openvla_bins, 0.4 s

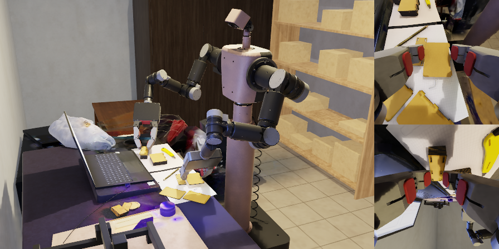R -230 123 2031, -3 91 -42, 100 1 -6, 32. L 29 236 1773, -17 43 88, 97 -6 22, 68. Camera 859, 0 -94 -34

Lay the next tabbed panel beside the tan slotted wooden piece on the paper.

128 128 128 128 128 128 76 130 127 132 128 132 129 178
